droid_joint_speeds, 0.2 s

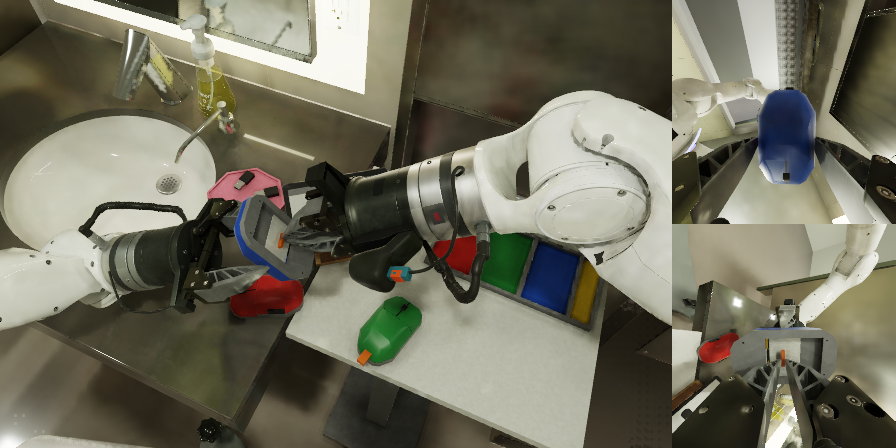R joints 26 -31 -17 -112 14 -39 33, 363 32 261, 1 84 -54, -1 54 84, 4. L joints 6 -27 32 -93 65 47 78, 360 64 249, 0 -90 44, 100 1 0, 62. Camera 85 -56 705, 56 8 -83, 15 -99 0

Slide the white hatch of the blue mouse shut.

[-0.01, 0.01, 0.00, 0.00, -0.02, -0.01, -0.01, 1.00, 0.00, 0.00, 0.00, 0.00, 0.00, 0.00, 0.00, 0.76]
